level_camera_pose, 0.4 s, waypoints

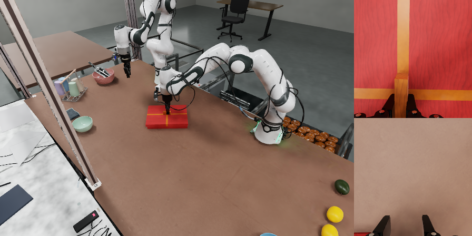R -375 725 1380, 1 100 0, -2 0 100, 40. L -68 909 1147, 1 100 -1, -3 1 100, 15. Camera 972, 0 64 76, 100 0 0
R406681595501600500498500600040 L483727537501600499497501600015

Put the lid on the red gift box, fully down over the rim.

L483727537501600499498501600004
